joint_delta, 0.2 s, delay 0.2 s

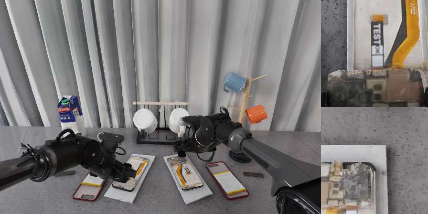R joints 19 129 -118 -2 48 4, 558 -116 75, 59 15 -80, 27 -96 1, 82. L joints -22 108 -82 3 34 -7, 458 131 60, 55 -15 -82, -27 -96 0, 67. Camera 5 -8 476, 92 0 -39, 0 -100 0

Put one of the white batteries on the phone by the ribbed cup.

R437387705559426405501 L479523500513480483494
